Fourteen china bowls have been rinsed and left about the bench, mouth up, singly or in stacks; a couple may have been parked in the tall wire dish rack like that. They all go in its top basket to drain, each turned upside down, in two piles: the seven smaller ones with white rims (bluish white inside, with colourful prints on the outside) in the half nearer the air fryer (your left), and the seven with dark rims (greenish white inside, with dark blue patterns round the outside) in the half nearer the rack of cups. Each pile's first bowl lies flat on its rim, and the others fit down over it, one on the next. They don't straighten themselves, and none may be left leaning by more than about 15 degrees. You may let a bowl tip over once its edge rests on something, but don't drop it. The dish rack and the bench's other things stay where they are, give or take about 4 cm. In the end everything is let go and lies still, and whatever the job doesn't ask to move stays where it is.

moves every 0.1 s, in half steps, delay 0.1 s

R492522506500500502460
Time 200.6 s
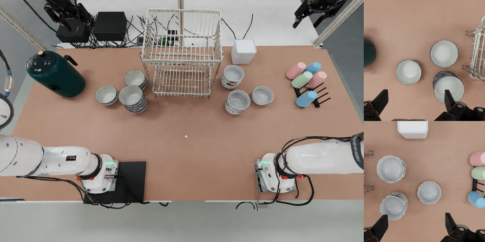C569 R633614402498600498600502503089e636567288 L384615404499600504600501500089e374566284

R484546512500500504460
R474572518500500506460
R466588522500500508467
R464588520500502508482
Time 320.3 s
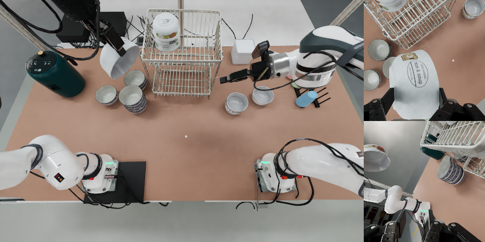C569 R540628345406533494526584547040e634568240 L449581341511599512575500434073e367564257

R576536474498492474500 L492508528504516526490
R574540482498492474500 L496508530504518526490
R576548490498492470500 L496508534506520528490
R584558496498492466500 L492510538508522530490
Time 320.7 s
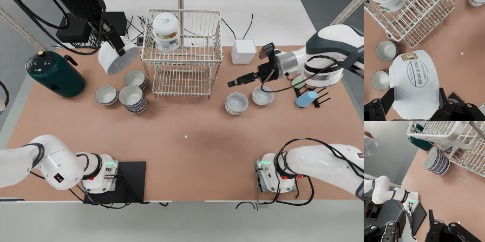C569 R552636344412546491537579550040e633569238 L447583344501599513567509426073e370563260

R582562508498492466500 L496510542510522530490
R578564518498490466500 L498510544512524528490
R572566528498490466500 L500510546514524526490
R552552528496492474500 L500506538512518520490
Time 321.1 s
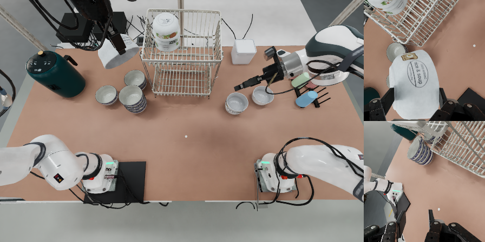C569 R562644345419559491546572552040e632568239 L447584349492598518557519420073e373563263

R550556538496492472500 L506506544516518518490
R552562544498490470500 L508508550518520516490
R558570550498488466500 L512512556522524518490
R548558542496490472500 L508514546518520516490
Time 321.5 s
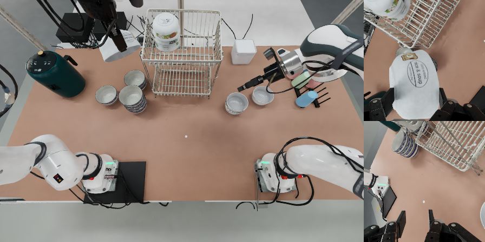C569 R569652350428568490554565553040e631567244 L447585354488596525547527416073e374563264

R548560544496490474500 L510518548518520514490
R554564546498490472500 L512518552520522514490
R560570550498488468500 L514518560524524514490
R550558540498490474500 L508516548520518514490
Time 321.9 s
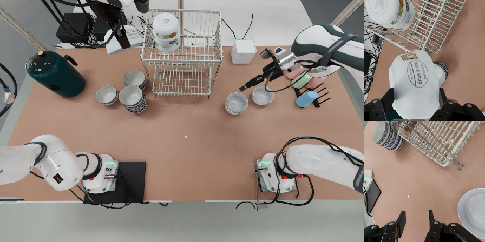C569 R577661356439578489562556555040e630565252 L450586362488593535536537414073e374563264

R550558542496490472500 L510518550522520512490
R554562544498490470500 L514516554522522512490
R560568548498490468500 L518516560526524512490
R548556540496492474500 L510514548522518512490
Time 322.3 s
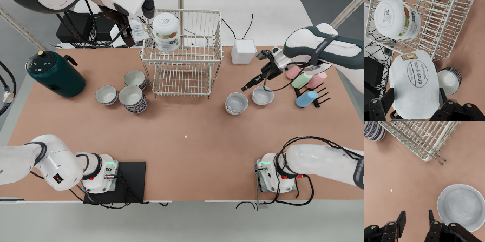C569 R583669361448585489566548558040e630564259 L453588368489589543527545415073e374563264

R550560542496492474500 L512514552522520510490
R554562544496492470500 L514514558524522510490
R562570550496492466500 L520514568526524510490
R548556542496492474500 L512514556522518508490
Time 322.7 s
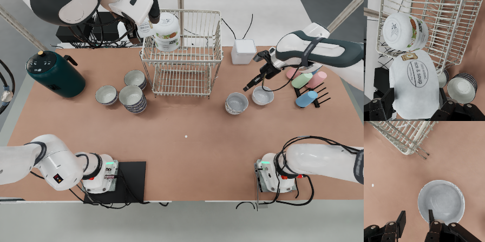C569 R590677367460591488570538560040e630564267 L458589376492584553517554417073e374563264

R546562542496492474500 L516516562522520508490
R550568542496492474500 L524516574526522508490
R552574544496494472500 L530516582528524508490
R544576538496494476500 L536520590528524508490
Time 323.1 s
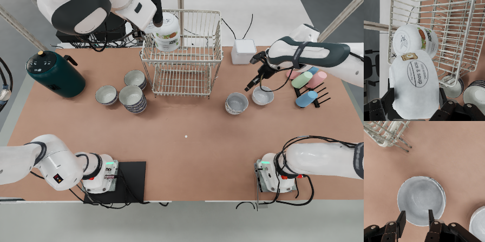C569 R597685372472595488572529563040e630565275 L462591384497578562508562422073e374563265

R534574532496496480500 L540522594528524508490
R530572526496496482500 L544522598528524506490
R522554518496496486500 L532516574520518506490
R516546512496496490500 L532522574522516504490
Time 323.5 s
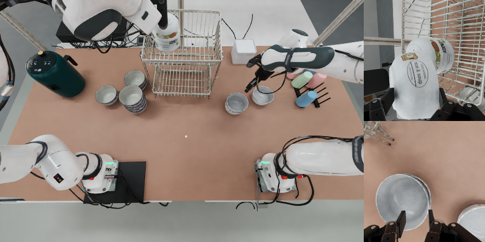C569 R601695376480597488574523563040e631566284 L468593396505570572499572430073e376563268

R510542508496496492500 L532522572524516504490
R508540506496498494500 L534524574528516504490
R508530504496498494500 L528536566526512502490
R508522504496498494500 L520540556524508500490
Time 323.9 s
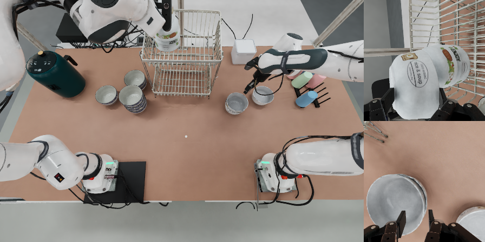C569 R602700377482598488574522564040e632567288 L473595405511561578492579439073e379564272

R508516502496498494500 L516538544520504498490
R508510504498496494500 L510532534518504496490
R508510504498496494500 L506524524514502496490
R508510502498496494500 L502520520512500496490
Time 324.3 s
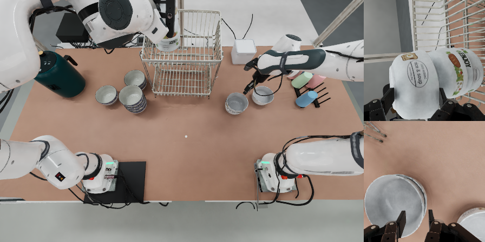C569 R602702377482598488574522564040e632567289 L476600411514554583490584447073e381564275

R506508502 L500520516510500498490
R504506504 L500522514512498498490
R504504504 L500524514512498496490
L500528514510498496490
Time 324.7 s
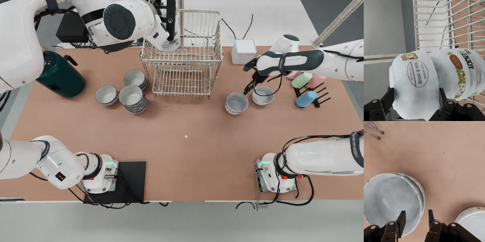C569 R603703377484598487574520565040e632568290 L477602413514549586490587452073e382564276

L500522512508500496490
L500516512
R500496496 L500510510
R500496494 L498508508
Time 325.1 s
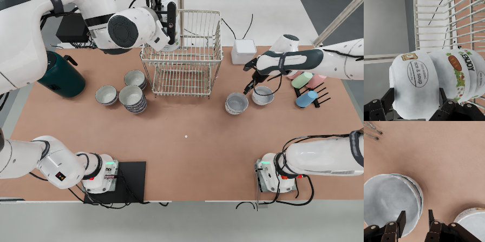C569 R603703378484598487574521564040e632568291 L477604413515547587491588454073e382564276

R500496494 L498506508
R500496496 L498508508
R500496496 L500508506
R500496498 L502506504
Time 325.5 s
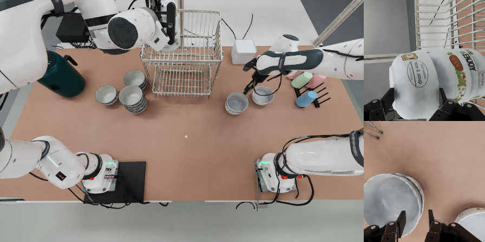C569 R603703377484598486574521564040e632568291 L476605414515546588492589455073e382565276

L502504502
hold
hold
hold
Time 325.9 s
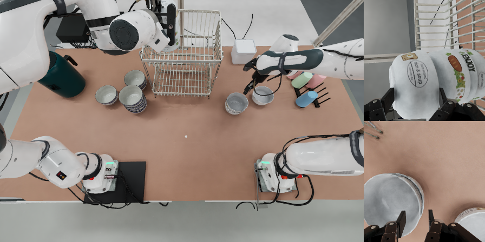C569 R603703377484598486573521564040e632568291 L477605414515546588492589455073e382565277

hold
hold
hold
hold
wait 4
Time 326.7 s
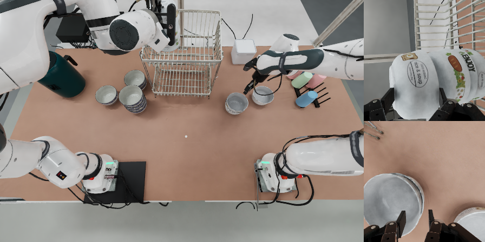C569 R603702377484598486573521565040e632568291 L477605414515546588492589455073e382565277

hold
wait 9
R498512500 L500500498502500500490
R496522498 L500502498506500500490
R492538498 L500504498508500500490
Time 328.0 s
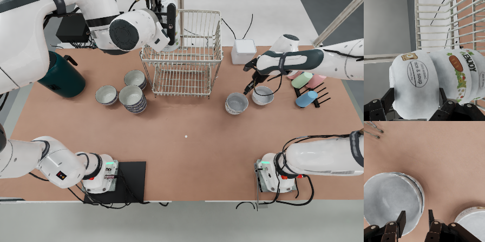C569 R603703377484598486574521564040e632568291 L477605415515544588491590456073e382565277

R490550500 L502510496508500498490
R488546504 L502514494
R488548506 L502522494
R488548510 L502526492502500498490
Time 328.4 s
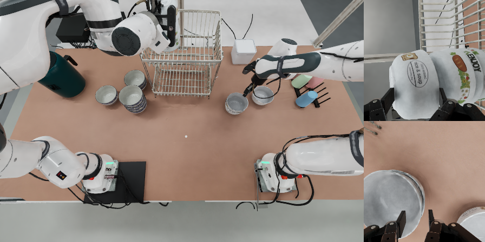C569 R603707375485598486574520565040e632568292 L477605415515540590492591460073e382565277

R490542512 L502526494
R490538512 L502530494
R490534512 L502530494
R492530512 L502530494
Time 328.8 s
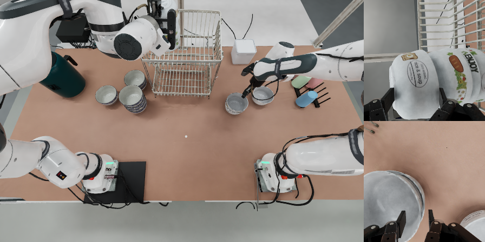C569 R602711375484598486574521564040e632569294 L476607414515539591492592462073e382565277

R492526512 L502530494
R494522512 L504532494
R494520510 L504528494
R494518512 L504526494
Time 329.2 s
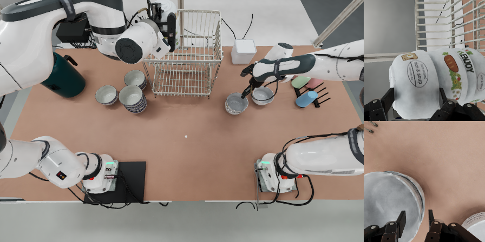C569 R602712375484598486574521564040e633570295 L476609414515539591492592462073e382565277

R494518512 L504522494
R496518510 L502518496
R496514508 L502516496
R498506508 L502514498
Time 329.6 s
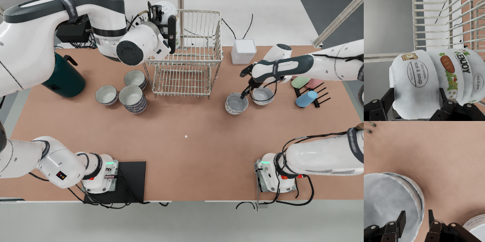C569 R601714375484598487574520565040e633570296 L476610414515539591492592462073e383565277

R498500508 L502514498
R500496508 L502514498
R502494504 L502512498
R502496500 L502508498
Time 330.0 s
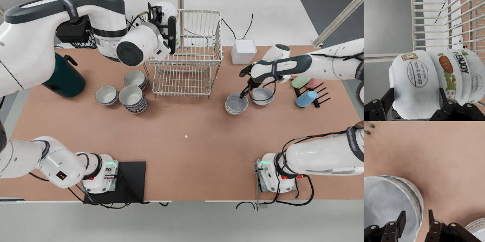C569 R601714376484598487574521565040e633571298 L476611413515539591493592461073e383565277

R504498496
R502498496
R502498494
R502498494
R500498496
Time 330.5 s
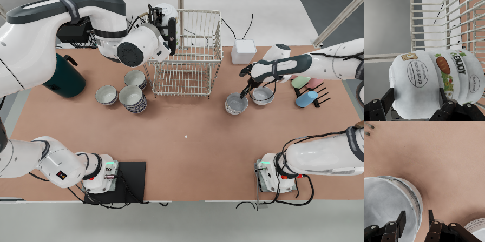C569 R601714377484598487574521564040e633571298 L477612413515540590493592461073e383565277

hold
hold
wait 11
R502498498500500500460 L500498500500500500517
R502498498500500500460 L500498500500500500517
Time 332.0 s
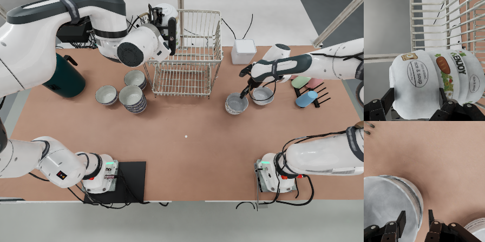C569 R601714376484598486574521564039e633571298 L477612413515540590493592461073e383565277

R502498498500500500461 L500498500500500500517
R502498500500500500476 L500500500500500500511
R500500500500500500491 L498506498
R500500500500500500493 L498510498
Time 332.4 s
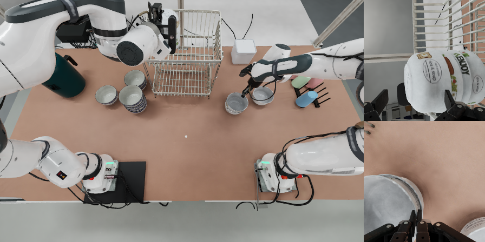C569 R601714376484598486574521564006e633571298 L477611414516539591493592462089e383565277

R500500500500500500493 L498512498
R500500500500500500493 L498512498
L498512498
L498510498
L498506498
hold
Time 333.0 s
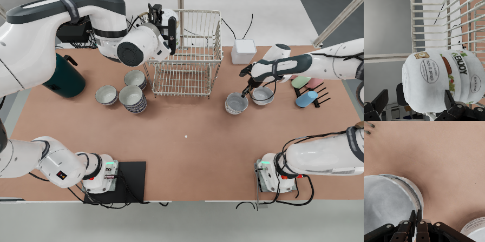C569 R601714376484598486574521564006e633571298 L477612413515540590493592461089e383565277

R500488500 L498500494
R500478500 L498498490
R498454500 L496492480
R496432500 L494484470
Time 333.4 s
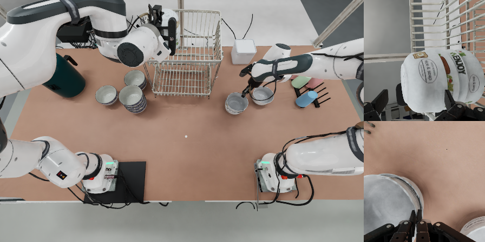C569 R601713376484598486573521564006e633570297 L477613413515540590493592461089e383565277

R484408496500502506493 L490462458
R470392490500504512493 L486444448
R442384478500508524493 L482424438498496498500
R420380468500508534493 L480414430494494496500
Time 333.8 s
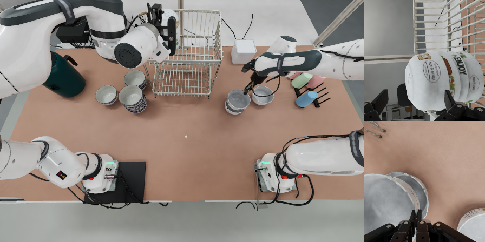C569 R600702375483597485574523563006e632568289 L477608409517539591493592462089e381564274

R412394464500506536494 L480424432488490492500
R414410464500504536494 L482440434486488490500
R420424466500504534494 L484458438482486488500
R442452474500502528494 L488480454486490492500
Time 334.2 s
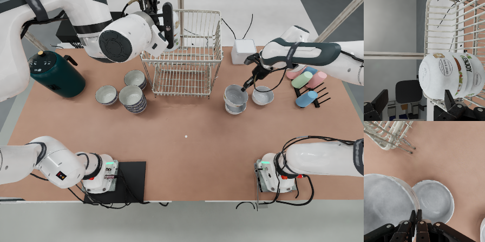C569 R587684370466593484572536559006e630565277 L476595401515541590502591458089e376563266

R444454474502502528494 L492488454482488490500
R440450474502504530494 L492490452480486486500
R432440472500504532494 L494486446476484482500
R446448478502504526494 L496484454482488486500
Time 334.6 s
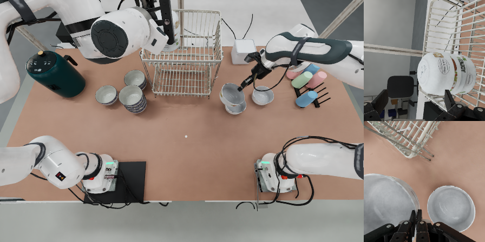C569 R580678367457589484569544558006e629564272 L475593396513546588511587453089e374563263

R446444478502504528494 L496478452482488484500
R442440476502506530494 L498478450478486482500
R434434472502506534494 L498476446476482478500
R448446480504504528494 L500480456480486484500
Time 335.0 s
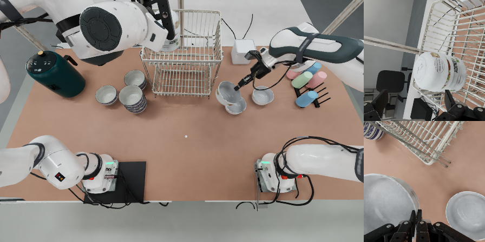C569 R570669362446582484564553555006e629564266 L474590390512553584523581446089e372563261

R446444478504506528494 L502480454480486482500
R442440478502506530494 L502482450478484478500
R434434474502508534494 L502480444474482476500
R450446482502506528494 L502482452480486480500
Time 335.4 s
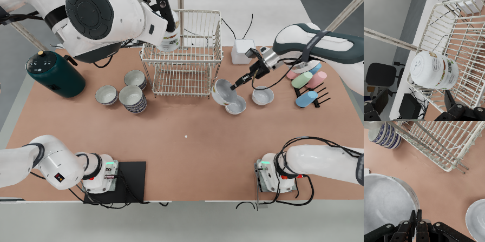C569 R563663359438576484560560554006e629564262 L474587386512557581532575443089e371563259

R450444482504506528494 L504480450478486480500
R446440480502508530494 L504482446478486478500
R436430478502508534494 L504482442474484476500
R450444484502508528494 L504484450478488480500
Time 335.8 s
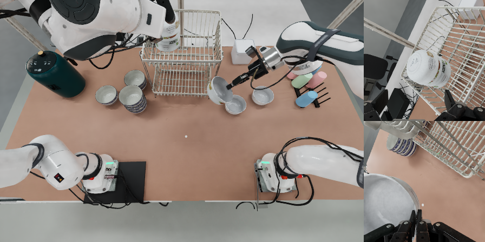C569 R554654354428567485553568551006e630565256 L474584380512563577545565440089e370563258

R448442486502508528494 L504482448478488480500
R444438486502508530494 L504482444476486478500
R436432486502510534494 L504482438474484476500
R450446490502508528494 L504486448478488482500
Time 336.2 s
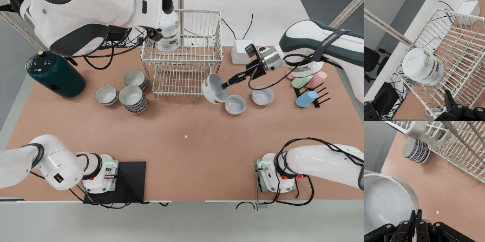C569 R546647351421560486547573550006e630565253 L474581375513567573555557439089e370563257

R448446494502508528494 L506484446478488480500
R442444500502510530494 L506484442476486478500
R430436502500512534494 L506482436472484474500
R446452506502510528494 L506484444476490480500
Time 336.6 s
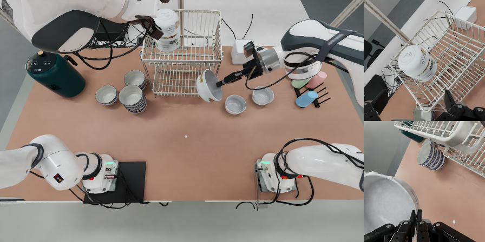C569 R536638348413548487537580548006e631565250 L473578369515571568566544439089e369564256

R444456512502510526494 L506482444476490480500
R436454520502512528494 L506482442476488478500
R424448524502514532494 L506482436474486476500
R438462524502512526494 L508486444478490482500
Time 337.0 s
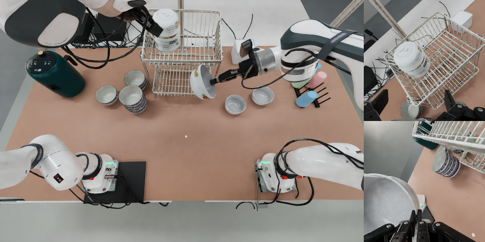C569 R527630347408536488527584546006e632565250 L473575364518575564574532441089e368564255

R434462528500512526494 L508484440476490480500
R428458532500512528494 L508484438474490478500
R416452538500514532494 L508482432472488476500
R428466538500512526494 L506484442478492480500
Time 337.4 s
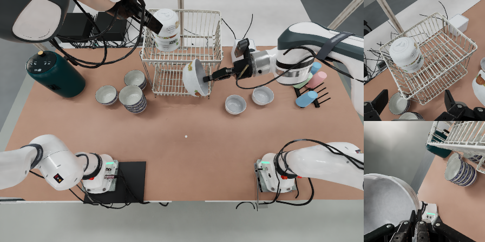C569 R520624345404527490520587545006e632565250 L473573359521577560580522444089e367564254

R424466542498512526494 L506482440478490480500
R420462544498512528494 L506482436476490478500
R412454546496512532494 L508482432472488476500
R428468544498512524494 L506484440476492480500
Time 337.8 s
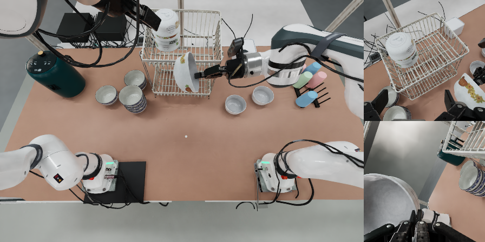C569 R509617345401512493508590544006e631565253 L473569353526580555586507449089e366564252

R424468546498512524494 L506482440476492480500
R420464548496514526494 L506482438474490478500
R410456546496514530494 L506480432472488476500
R426470544496512524494 L504484442476492480500
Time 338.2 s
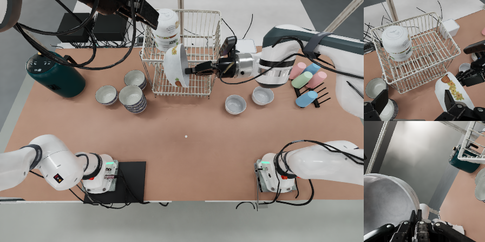C569 R500611346400502495500590543006e629564258 L474567348530581551589496454089e365564251

R424472544496512524494 L504484442476492480500
R426472548496514524494 L504484442476492480500
R426470548496514524494 L504486444476492478500
R434480546496514520494 L502486450478494482500
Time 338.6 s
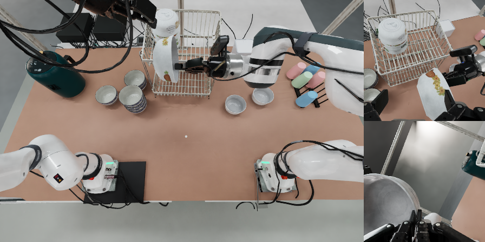C569 R491604346401490496490590542006e627564263 L474564343535582546591484461089e364565250

R442484544496512516494 L500494456480496484500
R450490544496512514494 L500500462482496486500
R456492544496512512494 L502506464484498488500
R460494544496512512494 L502508466484498490500
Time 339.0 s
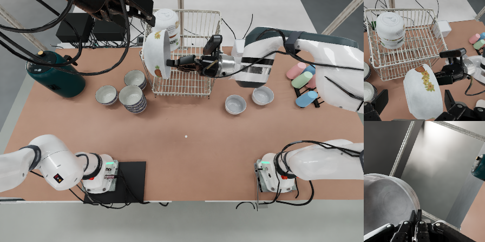C569 R484600346402482498482589541006e625565268 L474562340539581544591474467089e362565249

R464496542496512510494 L500510468486500490500
R470502540496512508494 L500510470488502492500
R478506540496512504494 L498516476488502494500
R482510538496512504494 L500520480490502494500
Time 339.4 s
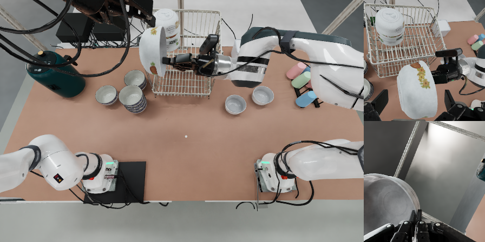C569 R481598347402478498480589541006e624565271 L474563338540582542591472470089e362565248

R486510538496512502494 L500524482490502492500
R486510538496510502494 L502522482490504492500
R486512536496510502494 L502516482492504492500
R486510532498508502494 L502508480492504494500
